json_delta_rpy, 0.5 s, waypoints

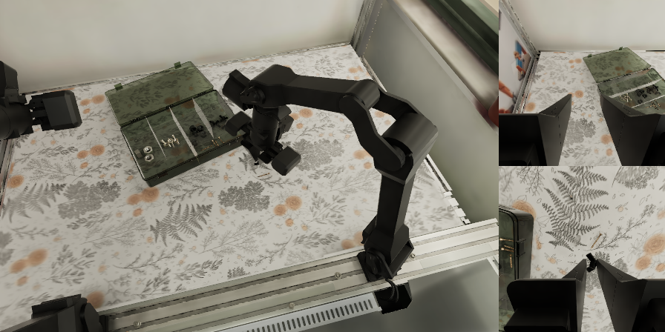R 292 -110 73, 0 7 -100, -83 -55 -4, 10. L 352 300 282, 74 -1 -67, -2 -100 -1, 35. Camera -119 7 716, 52 -12 -84, -23 -97 0

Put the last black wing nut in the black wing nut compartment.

{"right": {"position": {"x": 78.0, "y": 34.6, "z": 10.5}, "rotation": {"roll": -2.2, "pitch": -8.1, "yaw": 29.2}, "grip": 0.00}, "left": {"rotation": {"roll": 0.1, "pitch": 0.1, "yaw": 0.0}}}
